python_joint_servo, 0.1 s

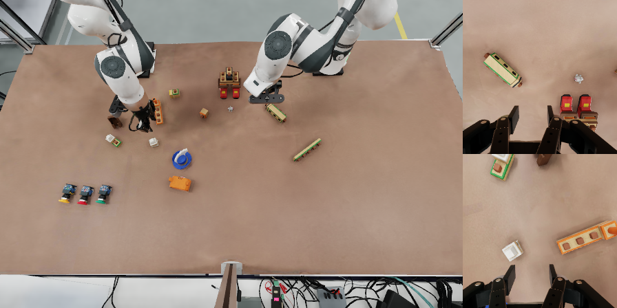R joints 75 0 -50 -150 -5 151 130, 392 -347 101, 2 -6 -100, -99 16 -3, 54. L joints -62 5 13 -127 -15 120 -40, 286 133 186, -29 -2 -96, 2 -100 1, 46. Camera 826 28 928, -33 -2 -94, 0 100 -2
right.servo_j([1.311, 0.004, -0.866, -2.622, -0.094, 2.631, 2.271])
right.gripper.move(0.054)
left.servo_j([-1.082, 0.092, 0.219, -2.213, -0.270, 2.093, -0.697])
left.gripper.move(0.046)

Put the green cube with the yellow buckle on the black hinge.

right.servo_j([1.319, -0.016, -0.863, -2.633, -0.136, 2.621, 2.233])
right.gripper.move(0.053)
left.servo_j([-1.057, 0.063, 0.238, -2.239, -0.235, 2.103, -0.672])
left.gripper.move(0.045)
